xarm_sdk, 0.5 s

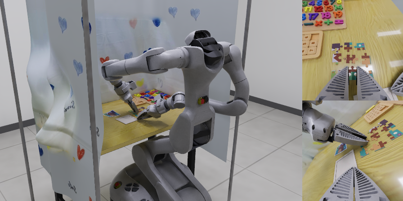R 449 29 18, 80 29 -52, -10 -79 -60, 0. L 555 -29 18, -7 -50 -86, -99 14 0, 22. Camera -1018 1156 810, 72 -60 -34, -64 -77 0
right.set_servo_cartesian([449.4, 29.3, 18.1, -130.9, -37.2, -42.4])
right.set_gripper_position(0)
left.set_servo_cartesian([554.5, -29.4, 18.0, -179.8, -30.2, -98.2])
left.set_gripper_position(159)

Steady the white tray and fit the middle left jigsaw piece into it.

right.set_servo_cartesian([446.5, 28.2, 13.2, -131.5, -36.8, -42.2])
left.set_servo_cartesian([553.6, -28.7, 36.6, -179.8, -30.2, -98.2])
left.set_gripper_position(135)
